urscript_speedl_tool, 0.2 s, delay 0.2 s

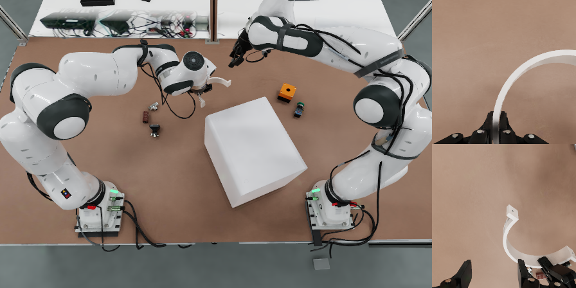R 86 820 761, -41 91 5, -11 0 -99, 55. L -63 943 674, 0 95 32, 100 -2 5, 10. Camera 1130, 2 92 40, 100 -2 0

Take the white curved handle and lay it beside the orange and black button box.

speedl(in_tool([-0.004, 0.003, 0.027, 0.00, 0.00, 0.00]), a=5) # right
rq_move(99) # right
speedl(in_tool([-0.006, 0.026, -0.003, 0.00, 0.00, 0.00]), a=5) # left
rq_move(255) # left
